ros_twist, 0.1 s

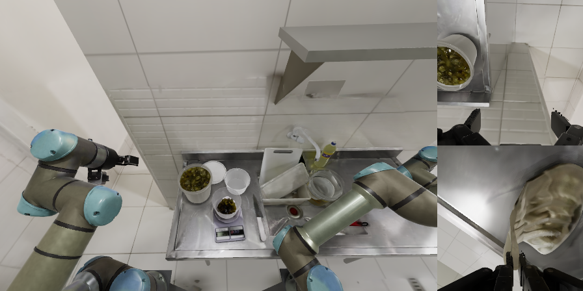R 504 -1129 105, 16 -52 -84, 79 58 -21, 9. L 378 396 437, 50 1 -87, -2 100 0, 88. Camera -45 7 966, 70 1 -72, -1 -100 -3

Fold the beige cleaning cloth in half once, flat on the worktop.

right_twist: {linear: {x: 0.049, y: 0.042, z: -0.021}, angular: {x: -0.07, y: 0.09, z: 0.18}}
right_gripper: {position: 0.000}
left_twist: {linear: {x: 0.000, y: 0.000, z: 0.000}, angular: {x: 0.00, y: 0.00, z: 0.00}}
left_gripper: {position: 0.088}
